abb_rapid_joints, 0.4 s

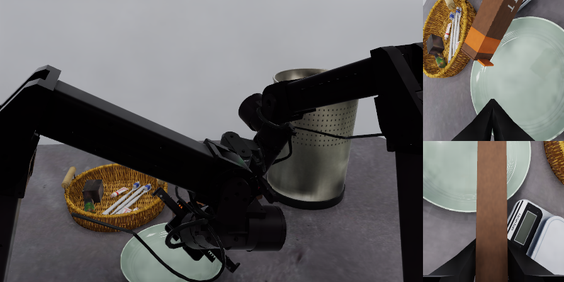R joints 28 107 82 -49 -23 -87, 332 -60 106, 3 47 -88, 89 40 24, 24. L joints -77 109 78 -71 -52 -46, 202 35 123, 72 30 -63, -31 -68 -67, 0. Camera -327 3 545, 91 -3 -42, -3 -100 0
T_ROB_R: MoveAbsJ [27.8,106.6,81.9,-48.9,-22.7,-86.6], vmax, fine, tool0;
T_ROB_R: g_MoveTo 23.7;
T_ROB_L: MoveAbsJ [-76.7,108.8,78.1,-71.3,-51.9,-46.0], vmax, fine, tool0;
T_ROB_L: g_MoveTo 0.0;

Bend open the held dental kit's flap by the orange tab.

T_ROB_R: MoveAbsJ [27.8,106.8,82.1,-50.8,-24.8,-89.4], vmax, fine, tool0;
T_ROB_R: g_MoveTo 18.6;
T_ROB_L: MoveAbsJ [-78.0,117.7,85.4,-77.9,-55.0,-50.7], vmax, fine, tool0;
